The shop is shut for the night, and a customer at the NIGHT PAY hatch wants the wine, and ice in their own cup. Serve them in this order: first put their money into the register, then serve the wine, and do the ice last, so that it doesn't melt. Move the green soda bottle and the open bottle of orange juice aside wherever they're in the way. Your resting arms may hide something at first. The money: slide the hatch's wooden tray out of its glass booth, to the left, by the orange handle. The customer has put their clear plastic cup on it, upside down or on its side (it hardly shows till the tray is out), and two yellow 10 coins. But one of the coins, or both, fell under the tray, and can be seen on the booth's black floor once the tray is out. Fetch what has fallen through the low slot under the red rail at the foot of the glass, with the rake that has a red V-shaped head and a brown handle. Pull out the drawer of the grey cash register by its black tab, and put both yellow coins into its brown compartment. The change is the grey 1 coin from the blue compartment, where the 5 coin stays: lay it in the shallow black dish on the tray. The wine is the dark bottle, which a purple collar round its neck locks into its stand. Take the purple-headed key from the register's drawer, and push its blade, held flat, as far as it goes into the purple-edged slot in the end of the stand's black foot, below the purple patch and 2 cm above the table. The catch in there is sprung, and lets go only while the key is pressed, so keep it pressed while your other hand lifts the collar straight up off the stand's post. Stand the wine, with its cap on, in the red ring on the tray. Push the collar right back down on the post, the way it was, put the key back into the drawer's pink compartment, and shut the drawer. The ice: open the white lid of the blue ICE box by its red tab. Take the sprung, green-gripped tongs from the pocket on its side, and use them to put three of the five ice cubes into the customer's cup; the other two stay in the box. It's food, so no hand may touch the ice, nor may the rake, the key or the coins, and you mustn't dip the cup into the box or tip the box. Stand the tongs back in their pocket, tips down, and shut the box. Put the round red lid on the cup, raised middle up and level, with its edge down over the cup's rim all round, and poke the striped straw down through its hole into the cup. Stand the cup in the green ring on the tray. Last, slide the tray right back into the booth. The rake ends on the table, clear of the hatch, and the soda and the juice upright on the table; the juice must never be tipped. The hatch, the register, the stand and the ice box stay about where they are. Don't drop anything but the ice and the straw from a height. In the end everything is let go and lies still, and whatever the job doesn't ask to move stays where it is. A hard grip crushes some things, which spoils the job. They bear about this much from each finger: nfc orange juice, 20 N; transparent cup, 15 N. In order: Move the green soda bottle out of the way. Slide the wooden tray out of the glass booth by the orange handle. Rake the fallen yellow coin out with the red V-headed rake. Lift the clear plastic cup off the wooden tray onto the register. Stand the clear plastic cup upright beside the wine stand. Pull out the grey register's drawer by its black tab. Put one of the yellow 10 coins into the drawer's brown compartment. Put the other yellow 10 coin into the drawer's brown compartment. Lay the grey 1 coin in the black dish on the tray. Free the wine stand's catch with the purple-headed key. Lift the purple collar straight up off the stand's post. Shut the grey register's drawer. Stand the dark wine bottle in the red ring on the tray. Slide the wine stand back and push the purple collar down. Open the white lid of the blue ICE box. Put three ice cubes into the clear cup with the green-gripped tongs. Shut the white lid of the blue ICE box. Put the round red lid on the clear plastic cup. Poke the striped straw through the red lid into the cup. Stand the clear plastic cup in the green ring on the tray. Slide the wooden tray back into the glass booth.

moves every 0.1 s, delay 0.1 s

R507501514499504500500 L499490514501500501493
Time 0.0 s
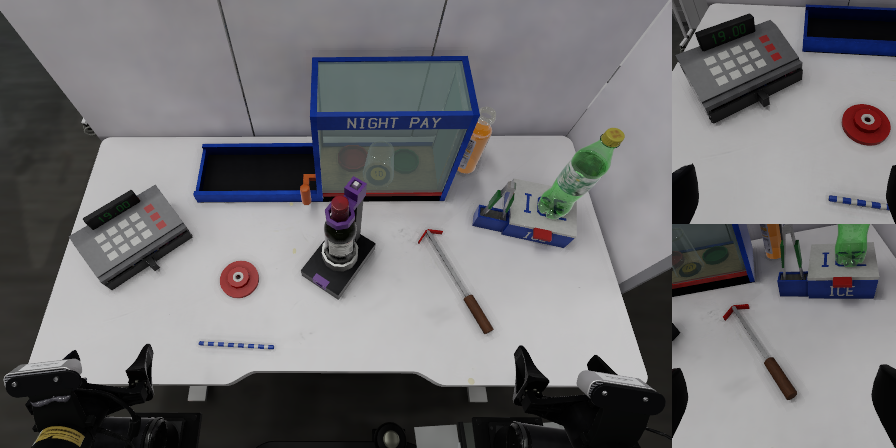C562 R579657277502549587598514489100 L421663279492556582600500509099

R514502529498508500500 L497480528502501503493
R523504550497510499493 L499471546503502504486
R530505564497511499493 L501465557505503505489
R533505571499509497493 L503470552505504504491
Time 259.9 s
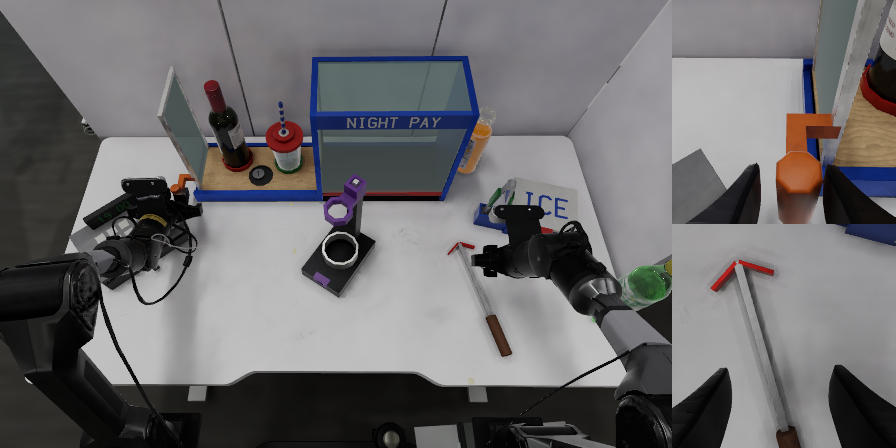C562 R579692325500594534600501498052 L417698370499550586600499501031

L500500500500500500492
L500500500500500500492
L499500500500500500492
L499500500500500500495
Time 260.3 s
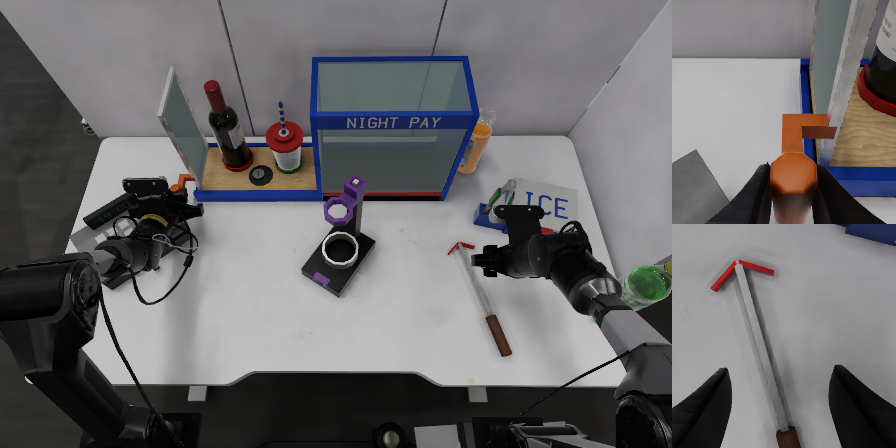C562 R579692325500594534600501498052 L417698371500550586600499501021

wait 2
L512500500500502500506
L525500500500505500500
L536500500500507500500
L549500500500509499500
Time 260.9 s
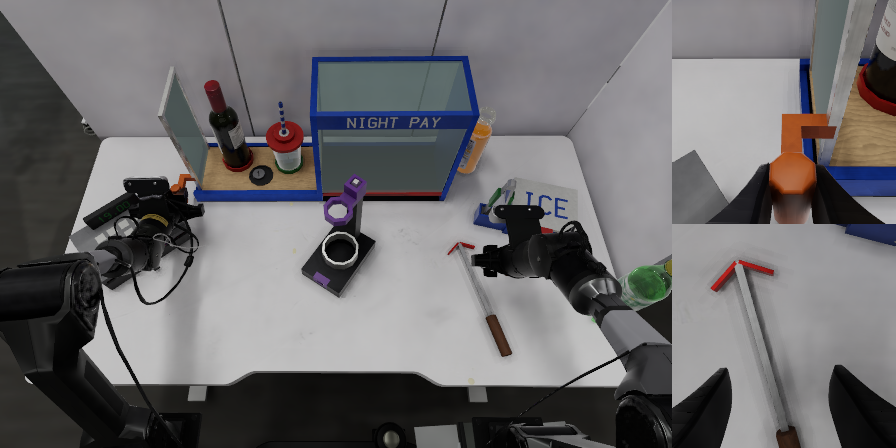C562 R579692325500594534600501498052 L418698371500550586600500500020

L556500500500511499500
L559500501501512499500
L559499501501512499500
L558499501501511499500
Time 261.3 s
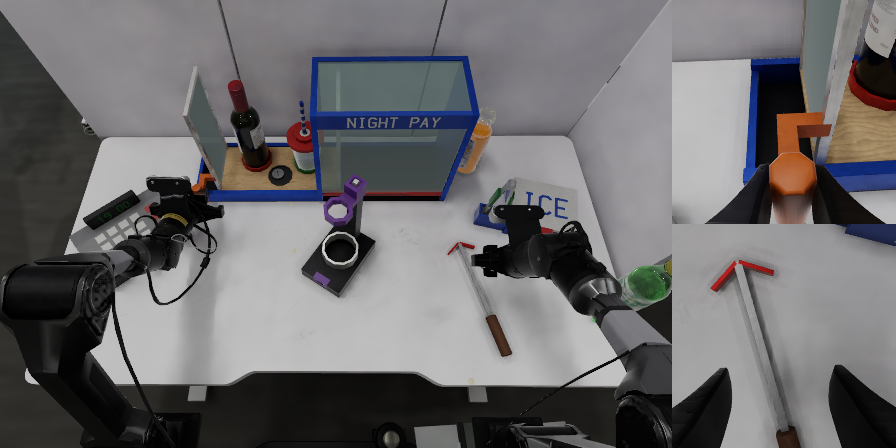C562 R579692325500594534600501498052 L431699370507551586600500493021

L557499501501511499500
L557499501501511499500
L556499501501511499500
L556499501501511499500
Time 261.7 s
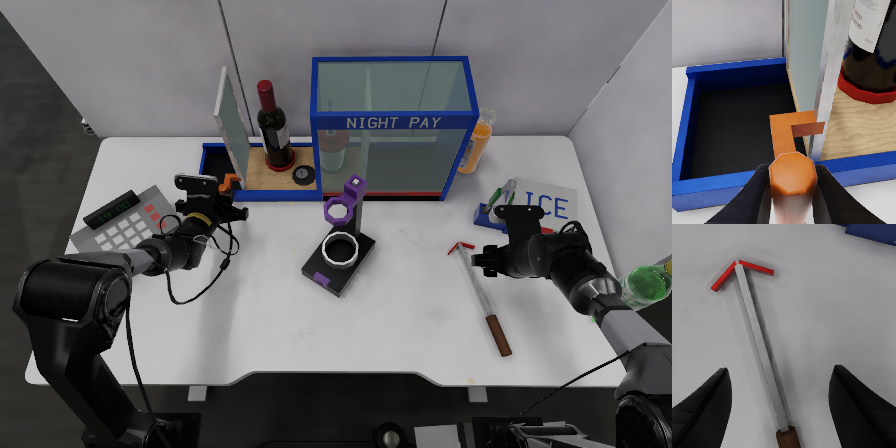C562 R579692325500594534600501498052 L445699370514551585599500484021

L556499501501511499500
L556499501501511499500
L556498501501511499500
L555498501501511499500
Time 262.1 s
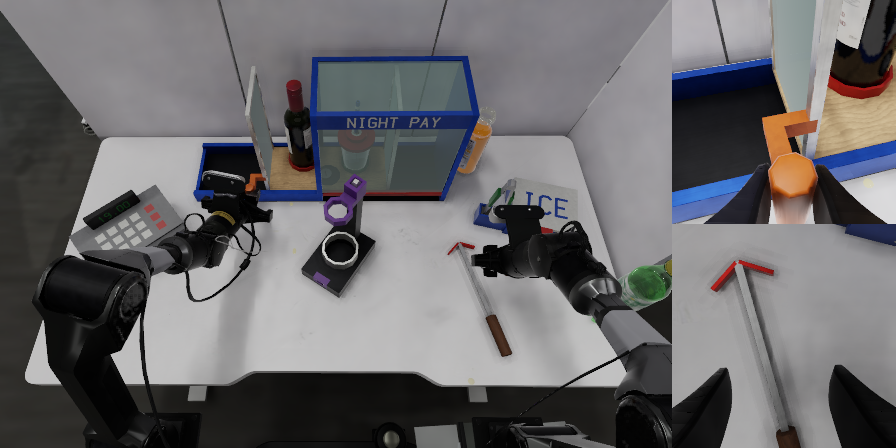C562 R579692325500594534600501498052 L459699370522551583597500474022

L555498500501510499506
L554498500501510499500
L551498500501510499500
L548498500501509499500
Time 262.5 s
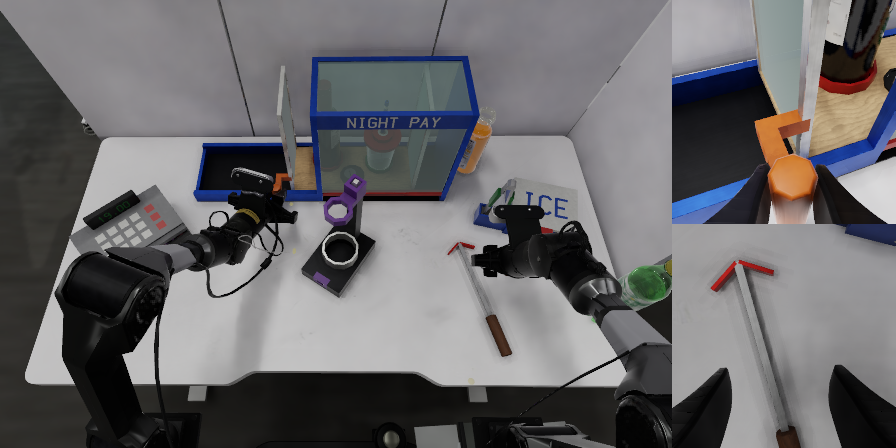C562 R579692325500594534600501498052 L473699370530551580594500465022

L541498500501508499500
L537498500501507499500
L533498500502506499500
L532498501502506499500
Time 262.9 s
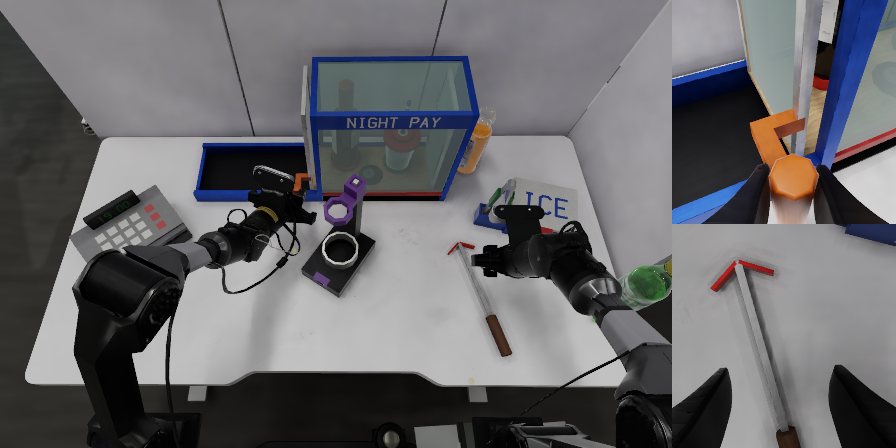C562 R579692325500594534600501498052 L483699370536552578591499459023

L525498501502505500500
L518498501502504500500
L515498501502503500506
L515498501502503499500
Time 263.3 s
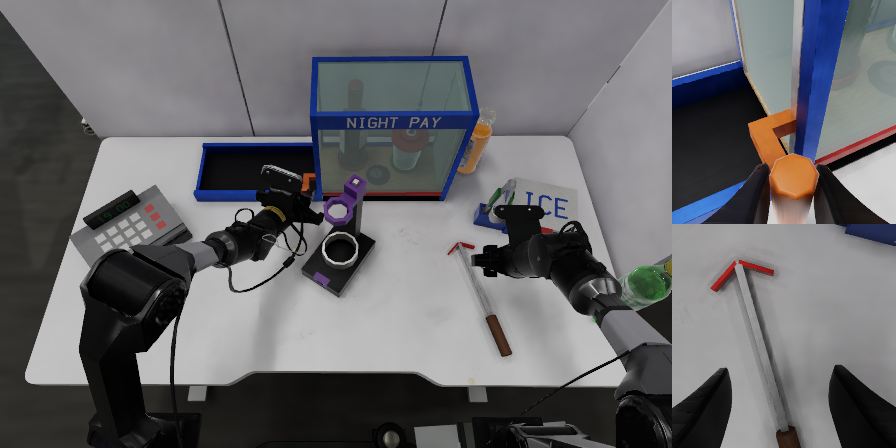C562 R579692325500594534600501498052 L487699370538552577590499457023

L515498501502503500500
L515498501502503500500
L511498501502502500500
L507498501
L504498500502501499500
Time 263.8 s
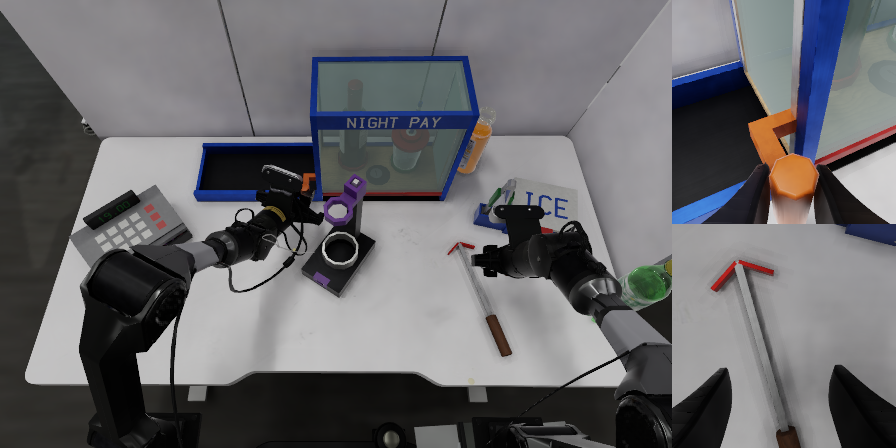C562 R579692325500594534600501498052 L487699370537552577590499457023

L501499500
L501499501
L502499500
L502499500
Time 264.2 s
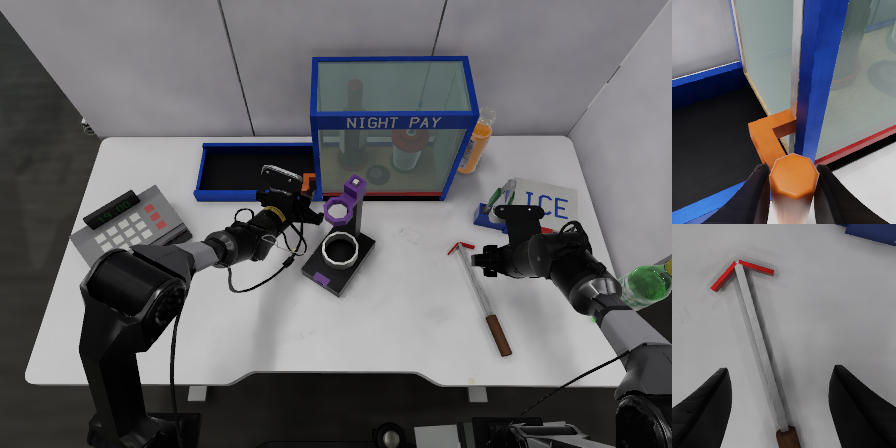C562 R579692325500594534600501498052 L487699370538551577590499457023

L502499501
L502499501
L502499500
L502499500
L502499501
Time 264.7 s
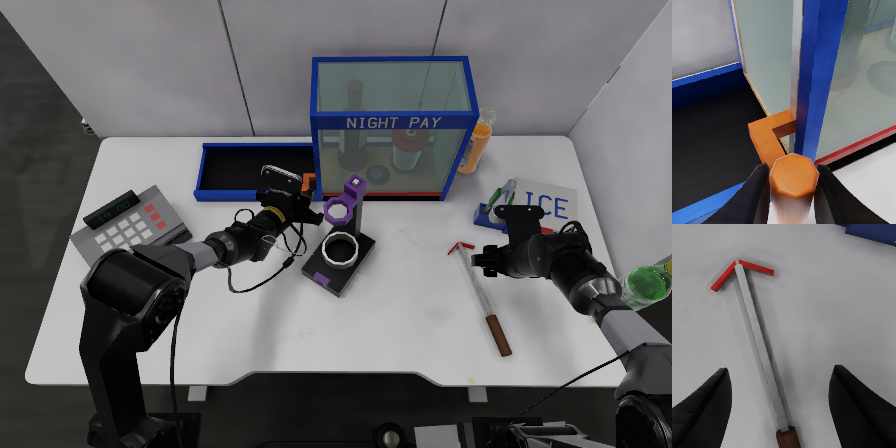C562 R579692325500594534600501498052 L487699370538551577590499456023

L502499501
hold
hold
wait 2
L501499500500500500517
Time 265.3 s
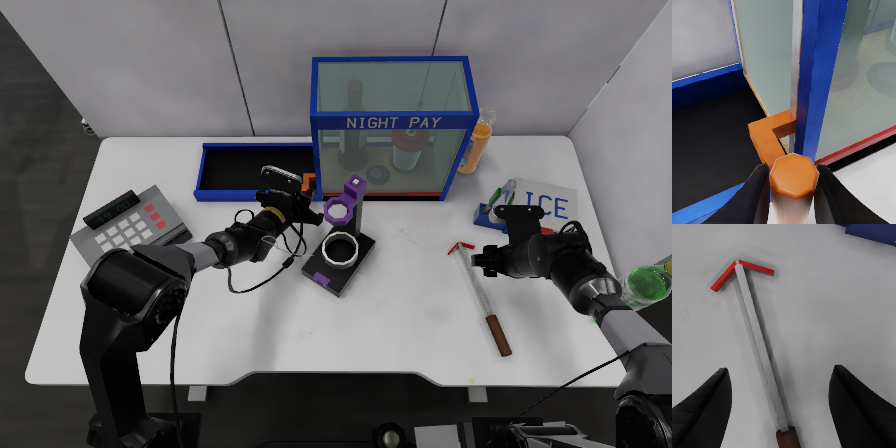C562 R579692325500594534600501498052 L487699370538551577590499456023

L501499500500500500517
L501500500500500501510
L499503498
L492498487
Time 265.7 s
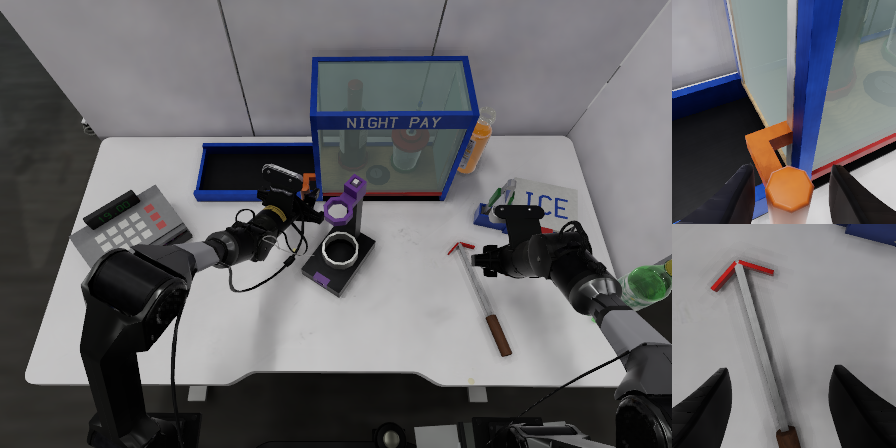C562 R579692325500594534600501498052 L488697371539548578590499456039

L485491476
L479479465498498500531
L477467460499498500531
L479464464499498500527
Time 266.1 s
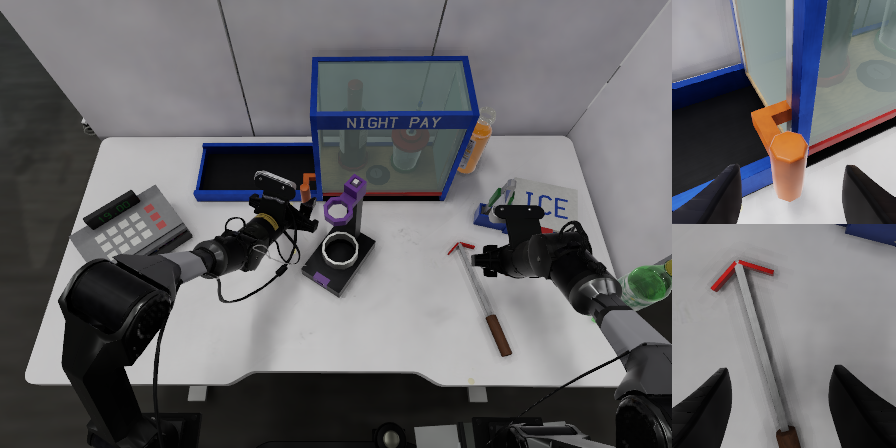C562 R579692325500594534600501498052 L484693363539550578590500456060

L483468468498499500512
L489483479498499500505
L494495487
L496503492
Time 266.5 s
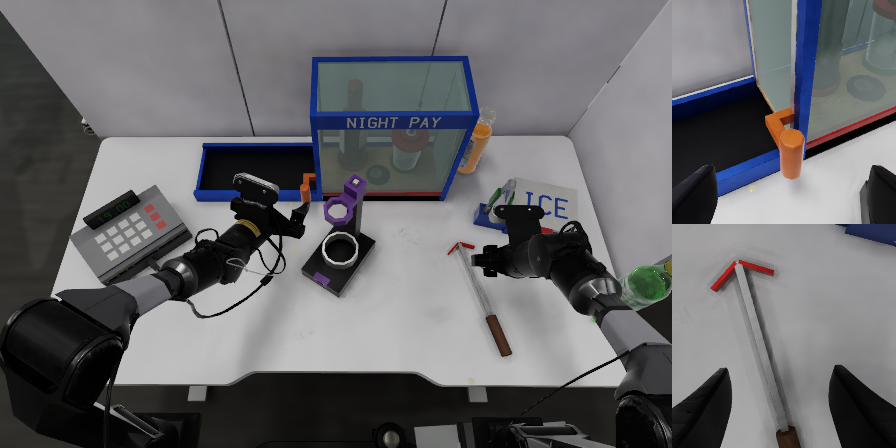C562 R579692325500594534600501498052 L479682356538548579590499457079

L497504494
L497503495
L497502496
L498502496
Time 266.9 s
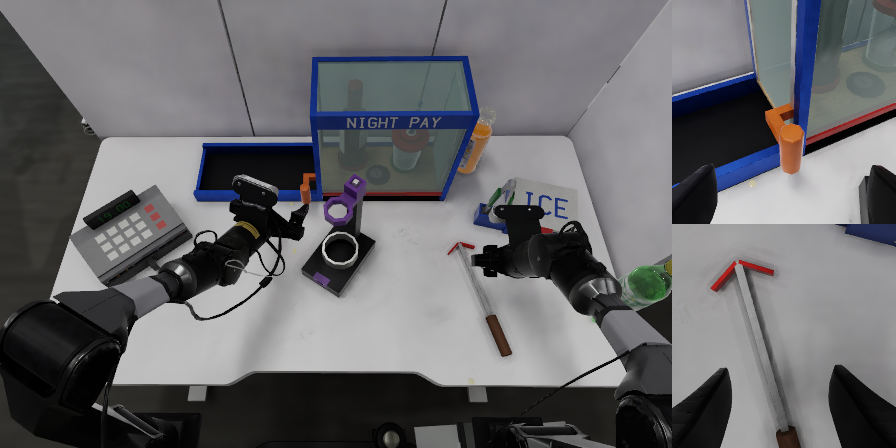C562 R579692325500594534600501498052 L479682355538549579590499457079

L499502498
hold
hold
hold
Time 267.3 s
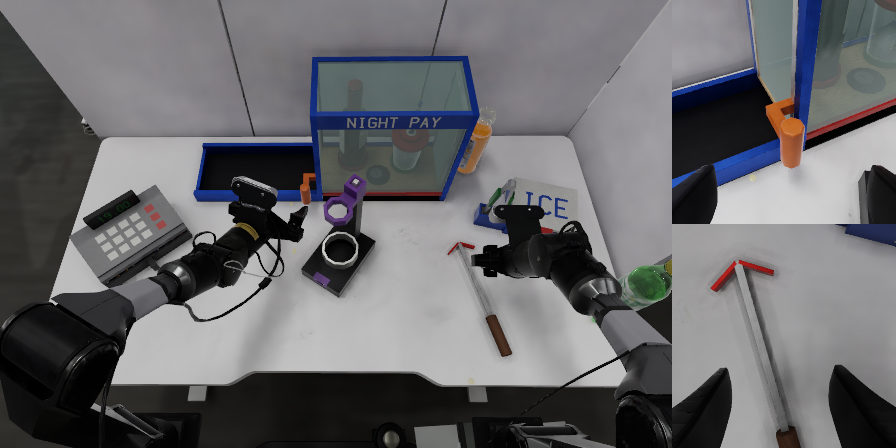C562 R579692325500594534600501498052 L478683354537550578590499457079

hold
hold
hold
hold
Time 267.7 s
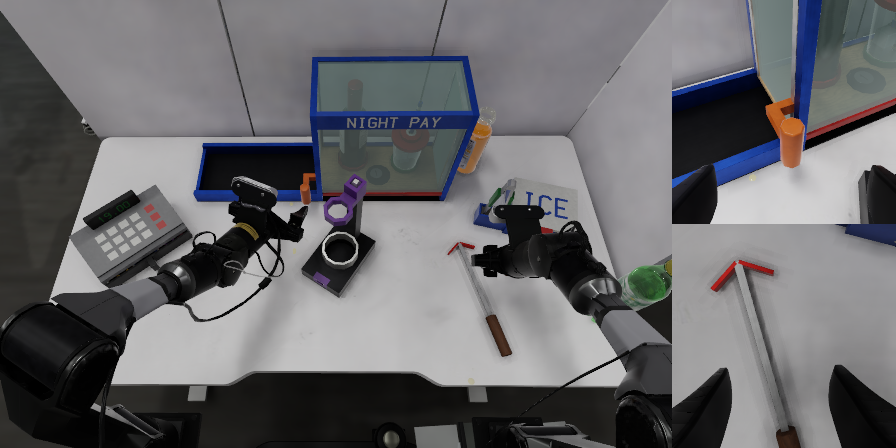C562 R579692325500594534600501498052 L478683354537550578590499457079

hold
hold
hold
hold
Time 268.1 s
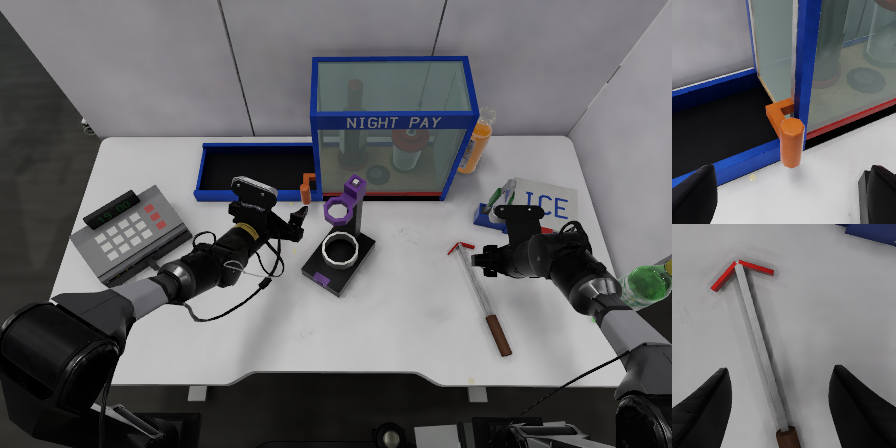C562 R579692325500594534600501498052 L478683354537550578590499457079

hold
hold
hold
hold
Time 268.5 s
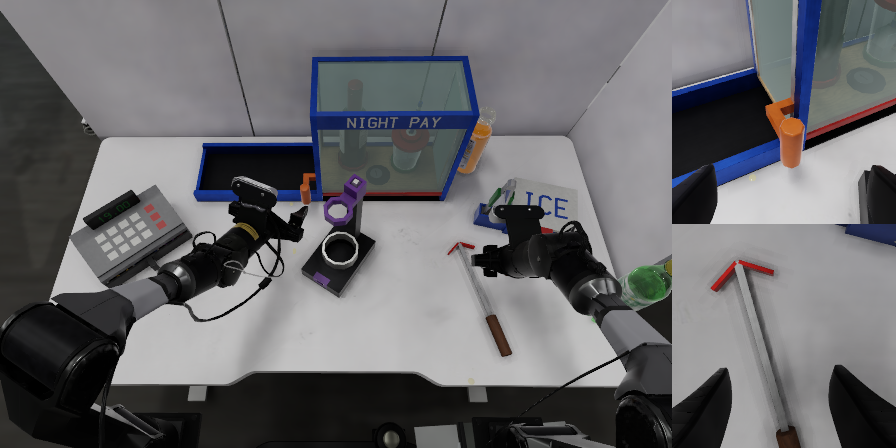C562 R579692325500594534600501498052 L478683354537550578590499457079

done
